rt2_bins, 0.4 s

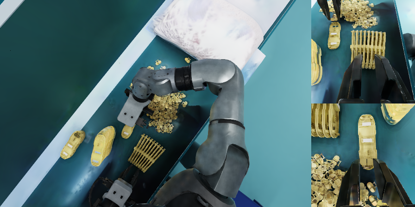R 222 -113 37, -11 47 -88, 98 18 -3, 18. L 118 17 72, 7 -85 -52, -100 -9 1, 17. Camera 136 -108 759, 8 -10 -99, -78 -63 0

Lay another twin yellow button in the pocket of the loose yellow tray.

0 127 128 119 128 127 129 214 128 128 128 128 128 128 201
